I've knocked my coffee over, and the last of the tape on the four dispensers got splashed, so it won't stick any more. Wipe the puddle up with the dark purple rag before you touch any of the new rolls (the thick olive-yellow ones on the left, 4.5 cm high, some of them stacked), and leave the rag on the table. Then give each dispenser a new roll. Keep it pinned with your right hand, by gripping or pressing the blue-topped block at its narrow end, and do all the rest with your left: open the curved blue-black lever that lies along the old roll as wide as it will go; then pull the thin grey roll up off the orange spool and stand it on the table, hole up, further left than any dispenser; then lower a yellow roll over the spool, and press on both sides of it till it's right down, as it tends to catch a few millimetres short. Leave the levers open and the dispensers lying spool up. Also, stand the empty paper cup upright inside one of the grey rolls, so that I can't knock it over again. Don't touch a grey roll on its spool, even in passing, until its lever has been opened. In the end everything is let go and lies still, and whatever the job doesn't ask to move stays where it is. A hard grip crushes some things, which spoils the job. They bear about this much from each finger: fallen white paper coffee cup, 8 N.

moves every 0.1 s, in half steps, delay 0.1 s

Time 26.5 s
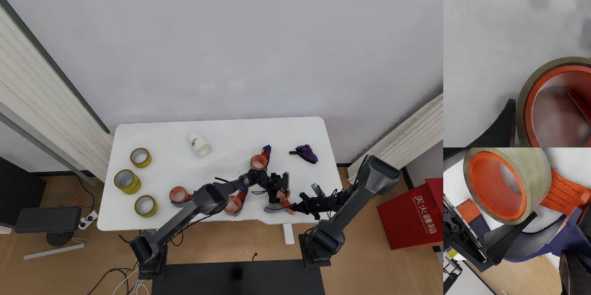C561 R573774324432573507556559442000 L565784344560580491488499401085

R538532496493500480500 L498500502500500500491
R536532496493500480500 L500472502500500500466
R536532496493500480500 L498446502502500500466
R536532496493500480500 L496408504500498500466
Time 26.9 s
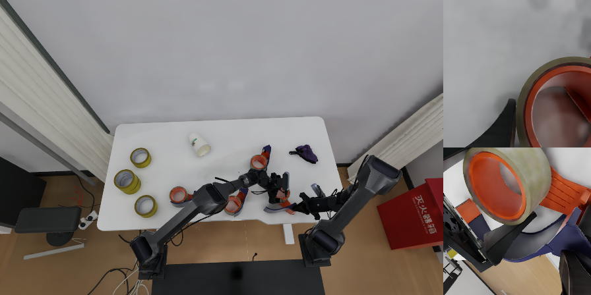C561 R573774324432573507556559442000 L564784344559580491487498401085

R538532496493500480500 L498372508
R538532496493500480500 L453380521502488498490
R538532496493502480500 L406404537502478498490
R538532496493502480500 L367444551502468500490
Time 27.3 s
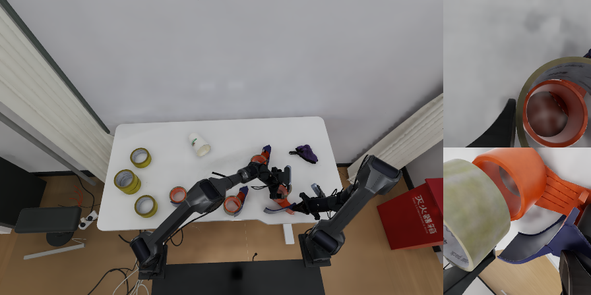C561 R573774324432573507556559442000 L559764345559580492491497400085

R538532496493500480500 L352466564502462498490
R538532496493500480500 L348474568504462496490
R538532496493500480500 L346474568504462496490
R538532496493500480500 L348474564504464498490
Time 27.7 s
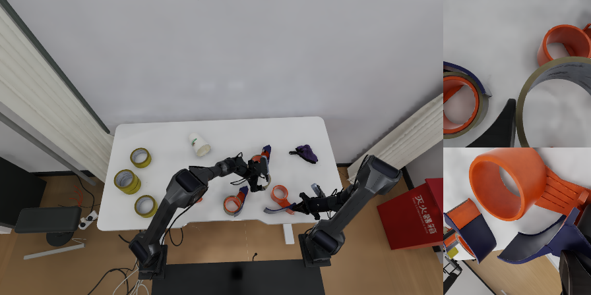C561 R573774324432573507556559442000 L533760355559580505512497401085

R538532496493502480500 L348476564504464498490
R538532496493500480500 L348480568504464498490
R538532496493500480500 L350486572504464498490
R538532496493500480500 L350490574502466500490
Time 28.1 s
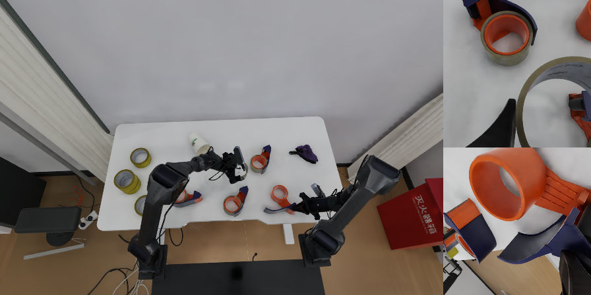C561 R573774324432573507556559442000 L508757366557580518532498405085

R538532496493500480500 L352494576502466500490
R538532496493500480500 L352496574502468500490
R538532496493500480500 L356498572500468500490
R538532496493500480500 L358500570500470500490
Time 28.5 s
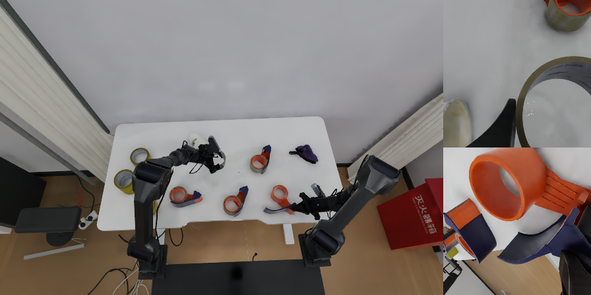C561 R573774324432573507556559442000 L482756380552580530550500414085

R538532496493500480500 L358500572500470498490
R538532496493500480500 L358500576500470498490
R538532496493500480500 L358504576498470498490
R538532496493500480500 L358512574498468500490
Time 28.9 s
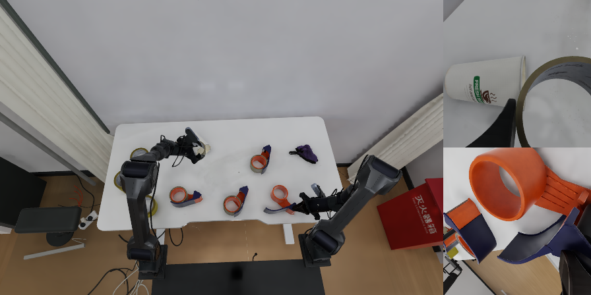C561 R573774324432573507556559442000 L458756393546579540565500424085

R538532496493500480500 L358518574498466500490
R536532496493500480500 L360528572496464500490
R538532496493500480500 L362536573496462498490
R538532496493500480500 L362546573498460498490
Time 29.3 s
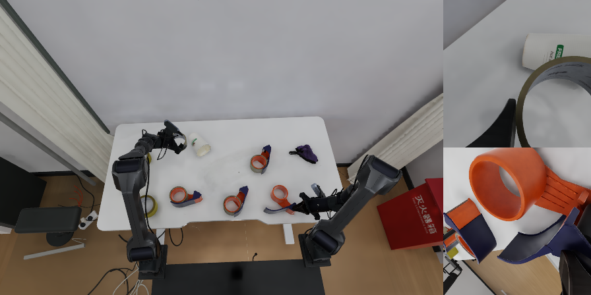C561 R573774324432573507556559442000 L434760406537580548579500439085

R538532496493502480500 L364552571498460498490
R538532496493500480500 L376568563498462500490
R538532496493500480500 L387582558498464500490
R538532496493502480500 L426592538498476500490
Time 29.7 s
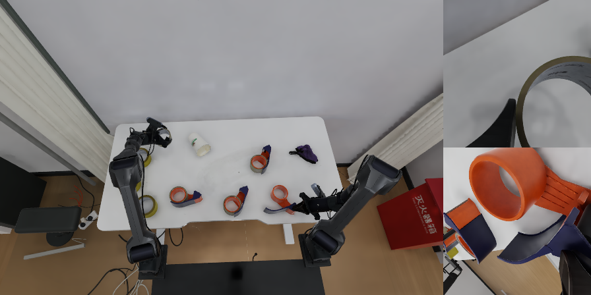C561 R573774324432573507556559442000 L414771417527580554590498457085

R538532496493500480500 L459594520500486500490
R538532496493500480500 L482574507
R538532496493500480500 L492554506
R538532496493500480500 L496524508
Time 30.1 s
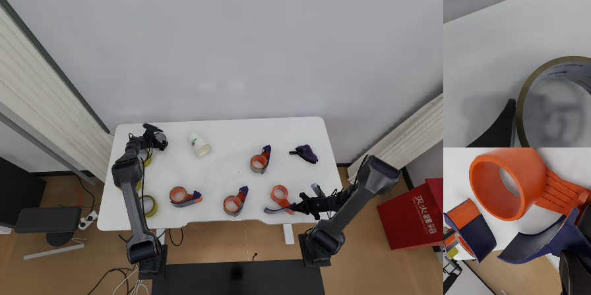C561 R573774324432573507556559442000 L409785418525581554592497462085

R538532496493502480500 L495506510
R538532496493500480500 L496500508
R536532496493500480500 L496498506
R538532496493500480500 L496498506502498502520
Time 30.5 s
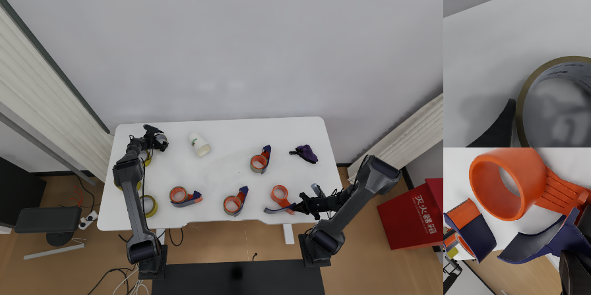C561 R573774324432573507556559442000 L409786418525580555593497462085

R538532496493500480500 L498498504502498502520
R538532496493500480500 L496474500502500502516
R538532496493500480500 L494450494
R538532496493502480500 L485410481497496510505
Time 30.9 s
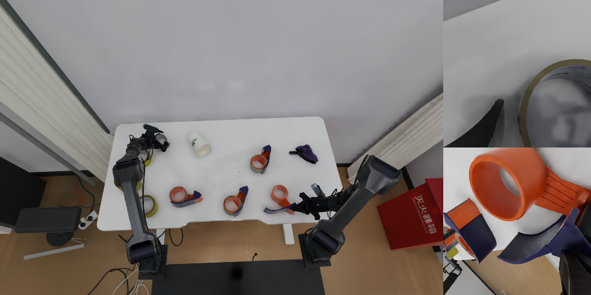C561 R573774324432573507556559442000 L408784419523580556593499463103

R538532496493500480500 L477384473495490520505
R538532496493500480500 L468382468490484532508
R538532496493500480500 L460394468490480538506
R538532496493500480500 L459410450490480542511
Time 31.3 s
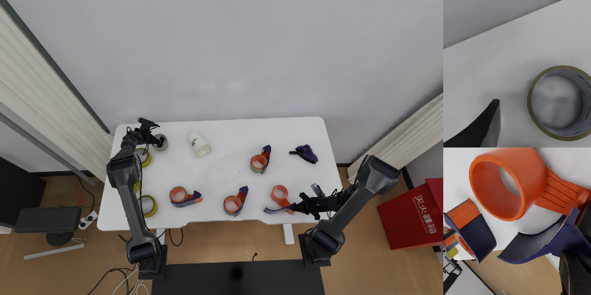C561 R573774324432573507556559442000 L403764415508584554594511468112

R538532496493502480500 L454420431490478542509
R538532496493500480500 L443438401494482540505
R538532496493500480500 L437452378500484538500
R538532496493502480500 L443474377504492530500
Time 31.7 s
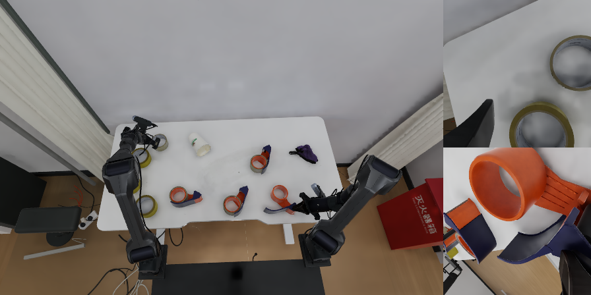C561 R573774324432573507556559442000 L396753401484586549592531476120

R538532496493502480500 L448486387507494522500
R538532496493500480500 L455496401509498511500
R538532496493500480500 L463498410510498503500
R538532496493500480500 L462502394513498491500
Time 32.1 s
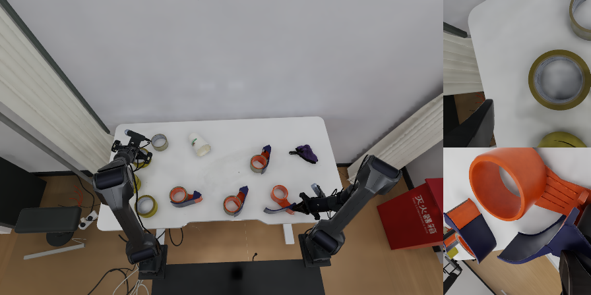C561 R573774324432573507556559442000 L387752383475582551590540480120

R538532496493502480500 L457506375513496481500
R538532496493500480500 L454508359516488467500
R538532496493500480500 L458510353514482455500
R538532496493500480500 L475510364515476447500
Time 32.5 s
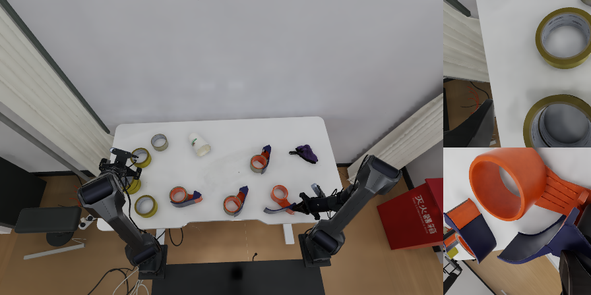C561 R573774324432573507556559442000 L378752361482581556595528490120

R538532496493502480500 L489512377513474441500
R538532496493500480500 L514522433511480453500
R538532496493500480500 L529534482506488466500
R538532496493500480500 L534532504503496482500
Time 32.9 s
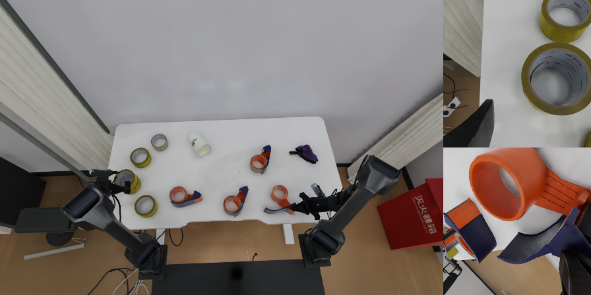C561 R573774324432573507556559442000 L375755348494579560600504505120

R538532496493502480500 L524522503501498490500
R538532496493502480500 L516510497
R538532496493500480500 L514508495
R538532496493500480500 L514508495
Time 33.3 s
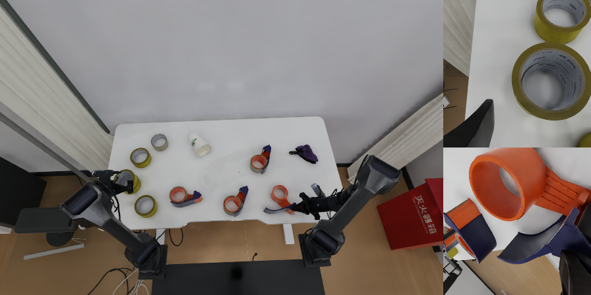C561 R573774324432573507556559442000 L377756349495579561600501507120

R538532496493502480500 L514508495
R538532496493502480500 L512506497
R536532496493500480500 L508504498
R538532496493500480500 L504502498
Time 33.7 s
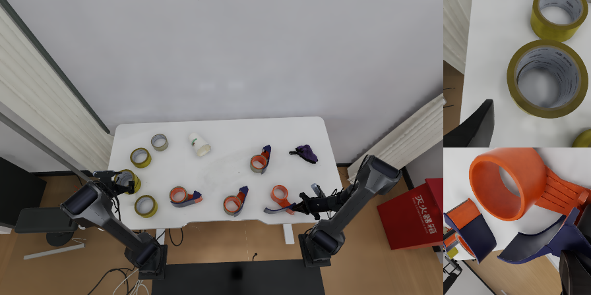C561 R573774324432573507556559442000 L378757348497579561600500506120

R538532496493500480500
R538532496493500480500
R538532496493502480500
R538532496493500480500
R538532496493500480500 L495516510
R538532496493502480500 L491532518
